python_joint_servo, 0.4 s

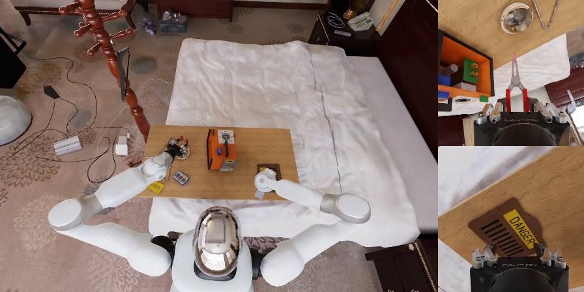R joints 55 36 -97 122 -25 -9 -70, 475 -259 207, 45 -22 -86, 44 90 0, 69. L joints -75 -19 108 -121 85 -22 22, 584 227 368, 85 -24 -47, 39 88 26, 40. Camera -92 1 1411, 54 3 -84, 8 -100 2
right.servo_j([0.959, 0.622, -1.687, 2.126, -0.431, -0.154, -1.220])
right.gripper.move(0.069)
left.servo_j([-1.316, -0.332, 1.893, -2.119, 1.484, -0.379, 0.389])
left.gripper.move(0.040)

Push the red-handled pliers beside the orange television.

right.gripper.move(0.070)
left.servo_j([-1.085, -0.209, 1.987, -2.066, 1.573, 0.089, 0.444])
left.gripper.move(0.000)
